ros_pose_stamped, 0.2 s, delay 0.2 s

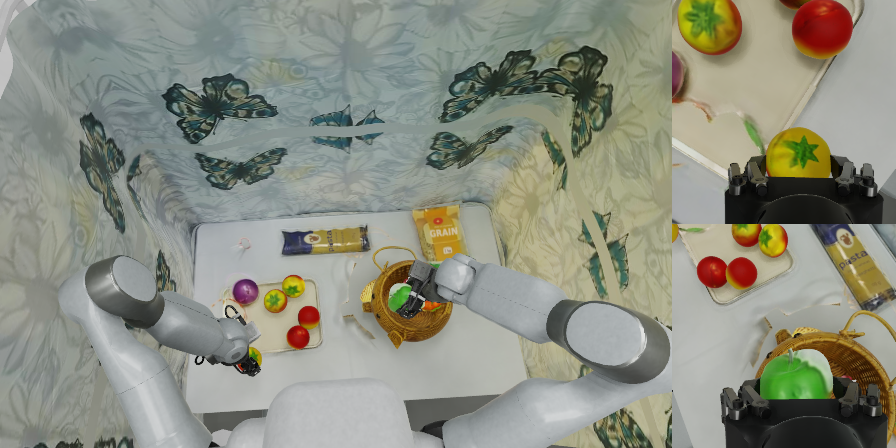R 365 -217 225, 12 27 -96, 90 -43 -1, 77. L 256 220 65, 0 0 -100, -83 -56 0, 69. Camera 76 -46 1386, 41 -1 -91, -6 -100 -2
right_pose: {position: {x: 0.3646, y: -0.2166, z: 0.2246}, orientation: {x: -0.836, y: -0.528, z: -0.122, w: 0.083}}
right_gripper: {position: 0.0768}
left_pose: {position: {x: 0.2557, y: 0.2201, z: 0.0655}, orientation: {x: 0.885, y: -0.467, z: 0.002, w: 0.001}}
left_gripper: {position: 0.0685}

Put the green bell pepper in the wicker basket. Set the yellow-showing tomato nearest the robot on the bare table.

right_pose: {position: {x: 0.3940, y: -0.2482, z: 0.1887}, orientation: {x: -0.854, y: -0.496, z: -0.137, w: 0.079}}
right_gripper: {position: 0.0367}
left_pose: {position: {x: 0.2396, y: 0.2295, z: 0.0597}, orientation: {x: 0.873, y: -0.488, z: 0.002, w: 0.001}}
left_gripper: {position: 0.0278}
